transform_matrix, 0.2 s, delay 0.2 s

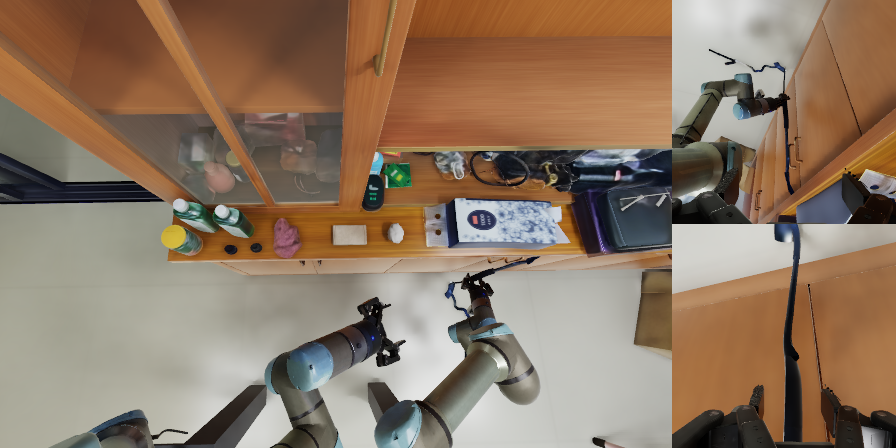R 544 -754 -534, 74 -20 -65, 27 96 0, 52. L 371 -243 112, 21 -67 -71, 95 31 0, 88. Camera 405 -87 926, 27 -1 -96, -2 -100 1
right matrix: -0.623 0.266 0.736 0.544 0.171 0.964 -0.204 -0.754 -0.763 -0.001 -0.646 -0.534; gripper: 0.052
left matrix: -0.218 0.952 0.215 0.371 0.674 0.306 -0.672 -0.243 -0.706 -0.002 -0.709 0.112; gripper: 0.088

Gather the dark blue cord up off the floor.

right matrix: -0.624 0.266 0.735 0.547 0.171 0.964 -0.203 -0.755 -0.763 0.000 -0.647 -0.537
left matrix: -0.219 0.952 0.214 0.371 0.675 0.306 -0.671 -0.243 -0.705 -0.002 -0.710 0.112
